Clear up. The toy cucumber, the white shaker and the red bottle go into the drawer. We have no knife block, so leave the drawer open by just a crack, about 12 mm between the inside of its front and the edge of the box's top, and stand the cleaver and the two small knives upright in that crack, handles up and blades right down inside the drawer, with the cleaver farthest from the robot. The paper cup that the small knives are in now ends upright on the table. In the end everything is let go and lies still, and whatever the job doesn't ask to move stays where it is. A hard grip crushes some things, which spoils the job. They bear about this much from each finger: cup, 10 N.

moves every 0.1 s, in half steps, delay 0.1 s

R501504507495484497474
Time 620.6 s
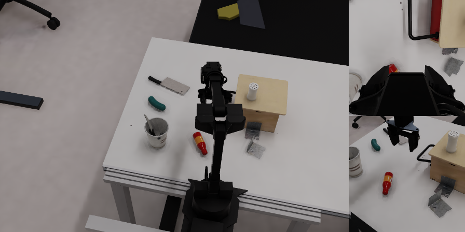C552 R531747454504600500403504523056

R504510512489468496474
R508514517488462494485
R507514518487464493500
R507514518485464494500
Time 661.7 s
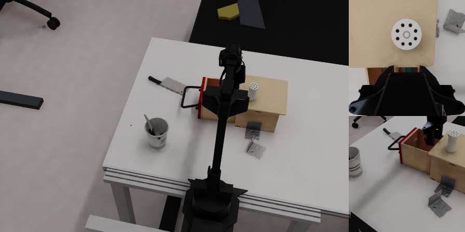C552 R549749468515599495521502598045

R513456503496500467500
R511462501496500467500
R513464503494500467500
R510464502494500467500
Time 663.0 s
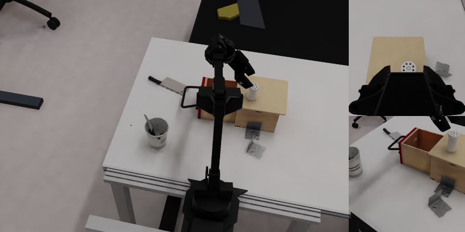C552 R559733467565575485522501598052

R494496502
hold
hold
hold
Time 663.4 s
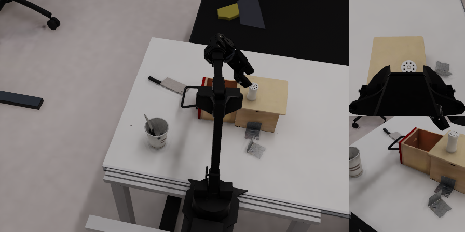C552 R558733468565574485522500598052

hold
R515524496
R530546489
R525538490
R524532488
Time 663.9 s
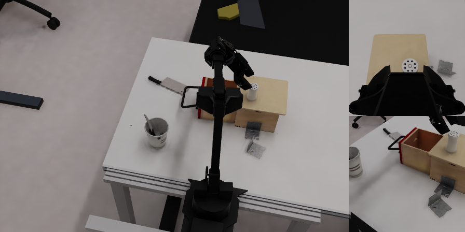C552 R559737468565575486522499598052

R526534491
R521528491
R517522492
R515518496
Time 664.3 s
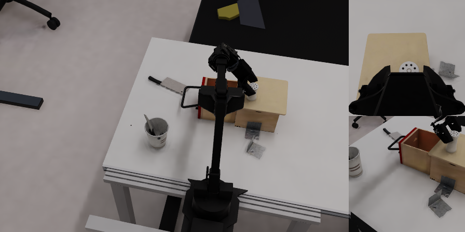C552 R562742467565575485522500597052

R512514496
R511510494
R509508495497500500460
R507506497497500500460
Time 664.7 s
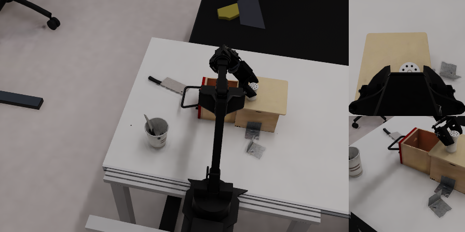C552 R563743467565575485522500597045

R507506497497500500462
R507504497500500500472
R506504495500500500472
R503504497498500501472
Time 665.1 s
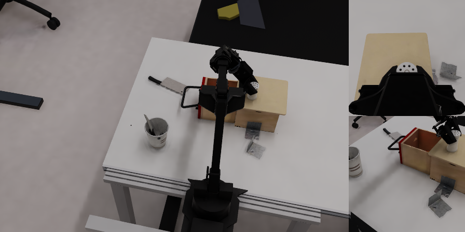C552 R563743466565575485522500597029

R500474497
R500446497
R500456500
R498474504507502502490
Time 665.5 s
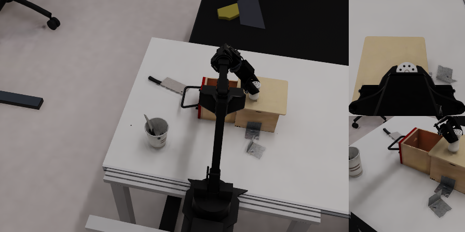C552 R564740466565574483522503598029

R497486503
R497488503
R496490501
R496490501
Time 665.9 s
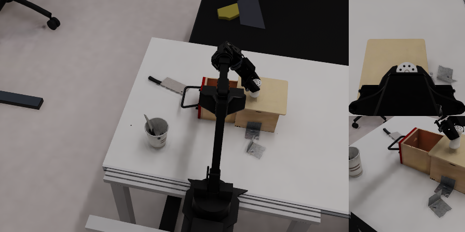C552 R564739466565574484522502597029

R497492503
R498494501
hold
hold
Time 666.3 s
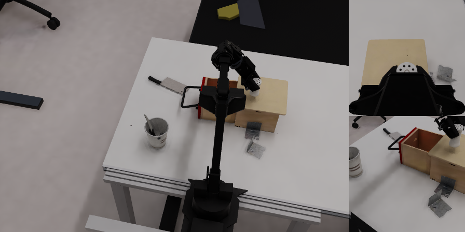C552 R564738466564575484523501597029

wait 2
R482498507504500515490
R467496514507498531490
R464498519511498535490
R462508520512498534490
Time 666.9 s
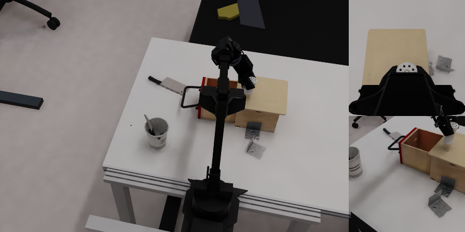C552 R559738468553584487522501598029

R464514519509498534490
R465514518509498534490
R465514521509498534490
R467516519509500534490
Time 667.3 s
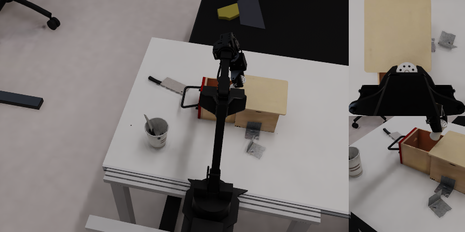C552 R551740470529595492521501598029

R467516519509500534490
R468518518509498534490
R476536512506500526490
R484552505502502519490
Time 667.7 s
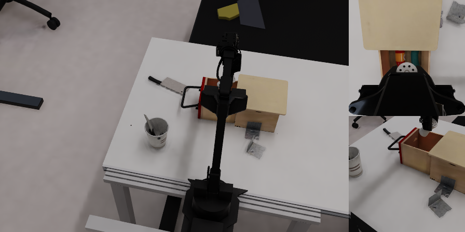C552 R543742474505600500519499598029

R492566499498502510490
R499570496
R501562494
R500540497
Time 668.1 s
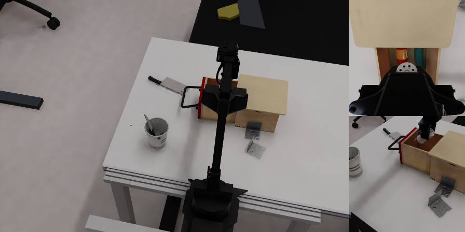C552 R541752475499600501520499598029

R502532496
R500534497
R501536494
R501532494
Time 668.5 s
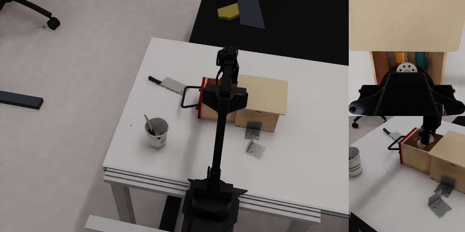C552 R541757475499600501520499598029

R499528496
R500526497
R499528496
R499528496
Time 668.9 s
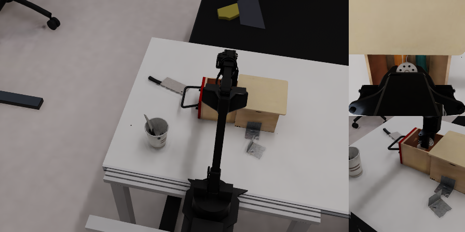C552 R541760475499600501520499598029

R499522496
R499516496498500501514
R499514496500500500507
R500510497500500500505
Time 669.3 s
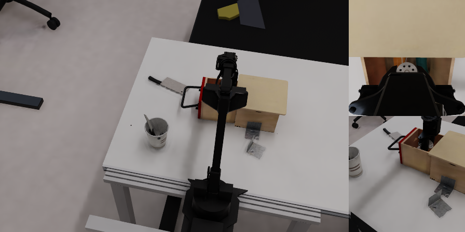C552 R541762475499600501520499598033

R499510496
R500510497
R500508497
R499506498
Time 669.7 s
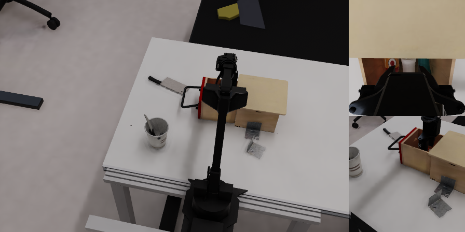C552 R541763475499600501520499598036

R500504497
hold
hold
hold
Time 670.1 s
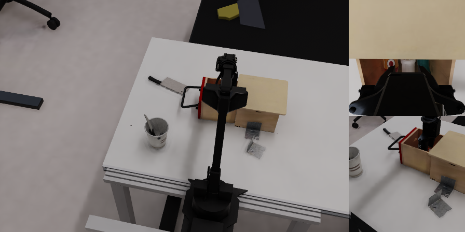C552 R541763475499600500520500598036

R495458504
R489416506502502499500
R463422512
R441438519507500497500
R442466514
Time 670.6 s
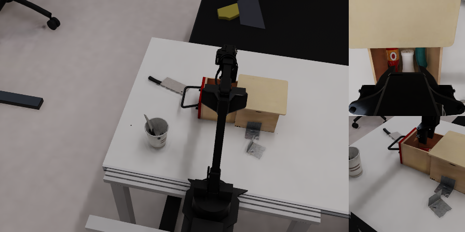C552 R538754475499600500522500597036

R434482514499494498500
R429490517
R420494519
R439500511
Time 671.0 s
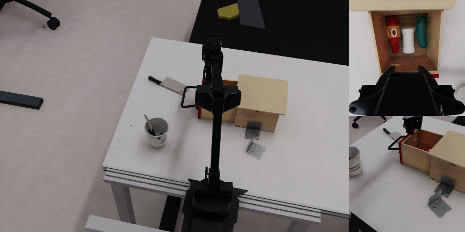C552 R526751478498600501522500597036

R451522506
R454542507
R468536505
R494526499
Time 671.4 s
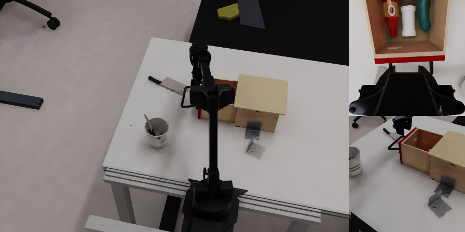C552 R517755480498600500521500598036

R522522495
R542510492
R555498492502500499500
R566492490
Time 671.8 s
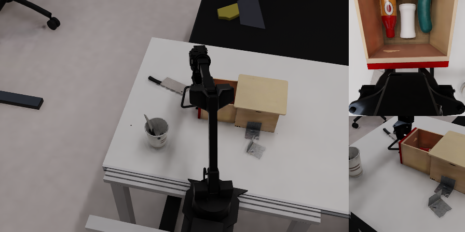C552 R519759479498600500518501598036

R572492488
R568494489
R559494491
R548494492
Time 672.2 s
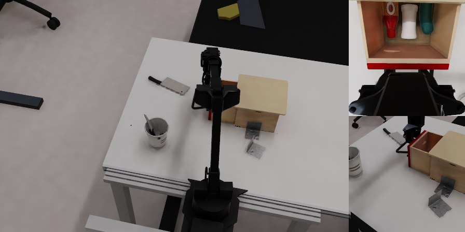C552 R528759477498600499518501598036

R540492496
R537494495
R533494496
R526494497
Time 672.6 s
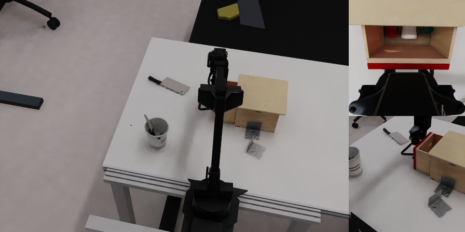C552 R534759476498600499519501598036

R525494495
R527494496
R529494497
R526494497
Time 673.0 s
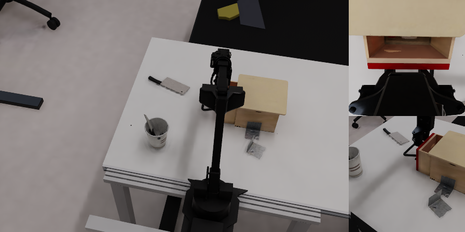C552 R536759475498600500519501598036

R520494496
R514494499
R513494500
R510494500
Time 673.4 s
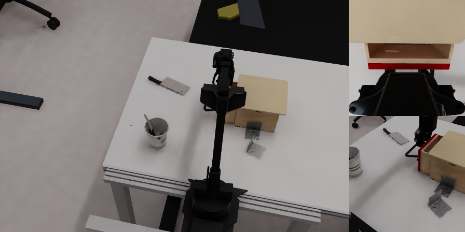C552 R538759475498600500519501598036

R510494500
R510494500
R507496499
R504496499
hold
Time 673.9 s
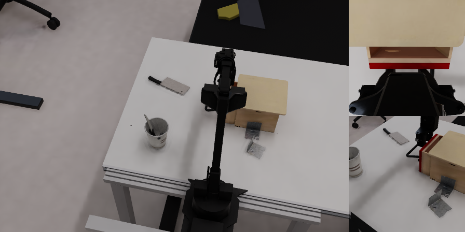C552 R539759475498600500520500598036

hold
hold
hold
R502502499
R503502500
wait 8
R476490509502488499500
R454480517503476497500
R448492522506466498500
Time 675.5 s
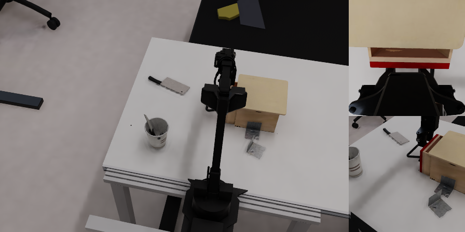C552 R539758475499600501516499599036

R446504526508460501500
R445510524507458499500
R446508523507460499500
R446508523507460502500
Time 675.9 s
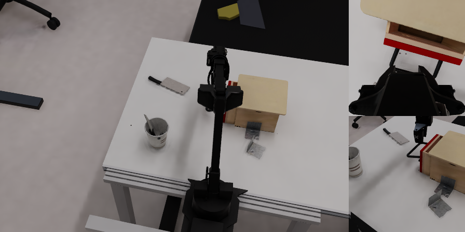C552 R534758479501600504490496599036

R445508521507460502500
R447508520507462502500
R447508520507460502500
R447508520508460501500
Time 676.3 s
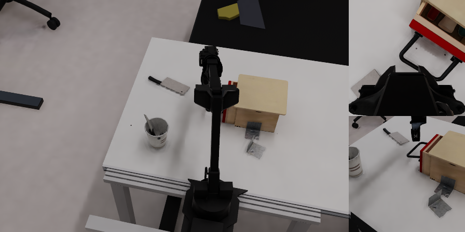C552 R529759483501600508463493593036

R445508521507460502500
R444508520507460502500
R443508518507462502500
R444508517507462502500
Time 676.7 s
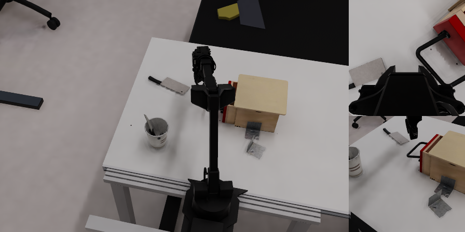C552 R524760487500599513438490578036

R444506520507460502500
R445508518507460502500
R444508517505462503500
R443508515505462503500
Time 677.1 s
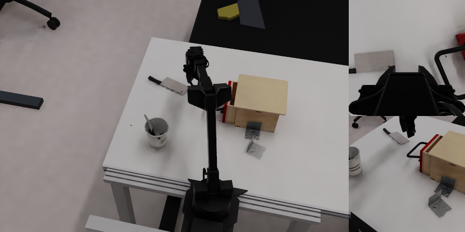C552 R518762490498599516419489558036

R444508517507462502500
R446508516507460502500
R446508516505462503500
R446508516505462503500
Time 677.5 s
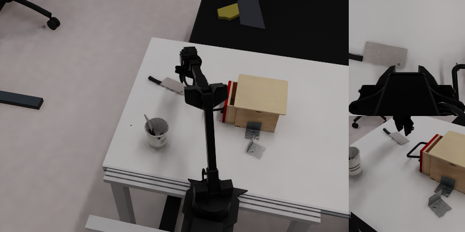C552 R512763494495598519406489533036

R444510514505462503500
R445510511504462502500
R445510508501460502500
R444508510503460503500
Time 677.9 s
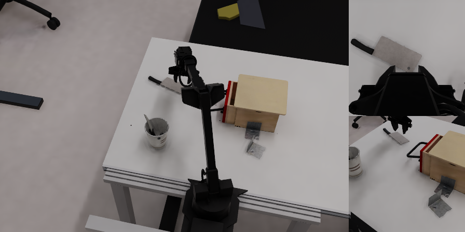C552 R506764498491597521401490505036

R445510511504462502500
R445510508503462503500
R444510507503460503500
R445510508503462503500
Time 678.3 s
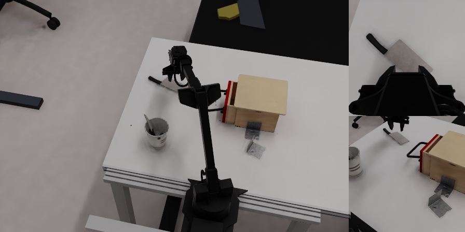C552 R500765502487597522403492477036

R446510510503462503500
R445510508503462503500
R447510507503460503500
R447512507501460502500
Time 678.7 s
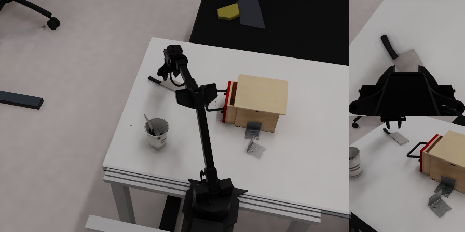C552 R495766505483596521413495451036

R445512506501462502500
R447512504503464503500
R448512503501468504500
R454508501500476503500
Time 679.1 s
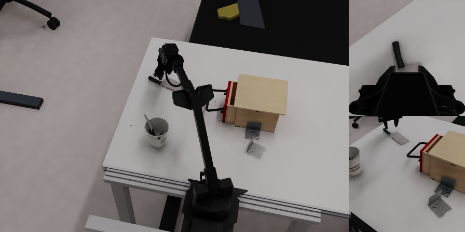C552 R489768508479596520428499431036

R463506496500486503500
R465508495498486504500
R463504496500482503500
R462506497500480503500
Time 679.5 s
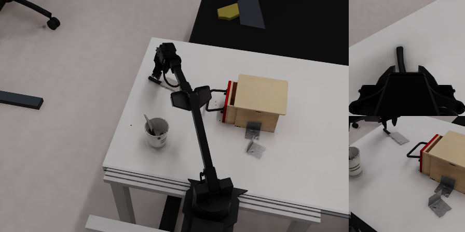C552 R486768510478596519436500423036

R459508497500480503500
R463506496498484504500
R468504492497492505500
R472504491498496504500
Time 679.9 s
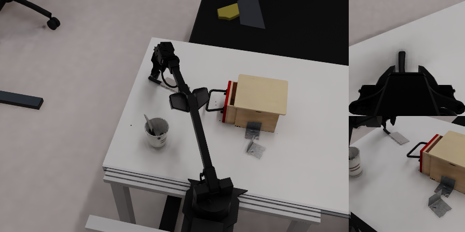C552 R484769511477596517444502417036

R474502490
R474500490498496504500
R474498493499496506500
R479500494
